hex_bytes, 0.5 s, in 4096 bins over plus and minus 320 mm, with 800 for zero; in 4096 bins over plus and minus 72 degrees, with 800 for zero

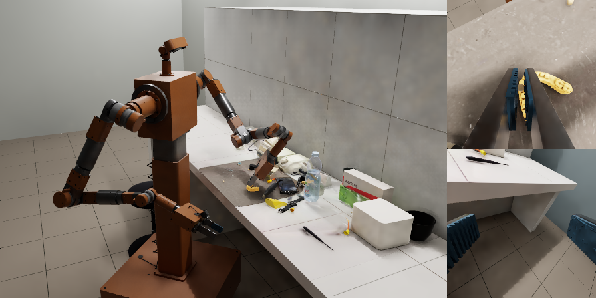R -29 804 1308, 87 37 -33, -24 -29 -93, 88. L 128 806 1747, -56 83 7, 12 0 99, 6. Camera 849, 0 34 94, 100 0 0

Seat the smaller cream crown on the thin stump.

8008008008008008000007EC806817800800800FFF
